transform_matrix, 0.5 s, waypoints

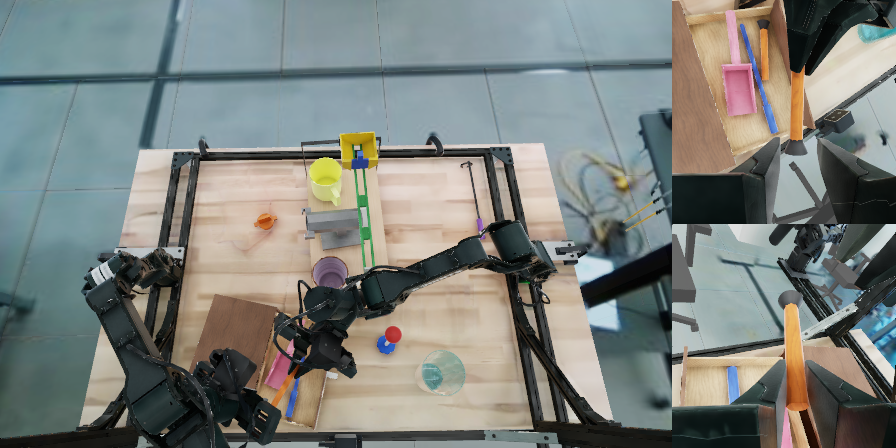R -244 101 178, -66 62 -43, 44 78 45, 12. L -295 163 230, 11 -41 -91, -47 -82 31, 24. Camera -304 5 1036, 40 1 -92, -1 -100 -2
right matrix: -0.611 0.437 -0.661 -0.244 -0.108 0.780 0.616 0.101 0.784 0.447 -0.429 0.178; gripper: 0.012
left matrix: 0.873 -0.474 0.112 -0.295 -0.396 -0.824 -0.405 0.163 0.285 0.309 -0.907 0.230; gripper: 0.024

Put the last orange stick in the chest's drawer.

right matrix: -0.610 0.414 -0.676 -0.244 -0.136 0.786 0.603 0.106 0.781 0.460 -0.423 0.173; gripper: 0.000
left matrix: 0.873 -0.474 0.113 -0.295 -0.395 -0.824 -0.406 0.163 0.286 0.310 -0.907 0.230; gripper: 0.025
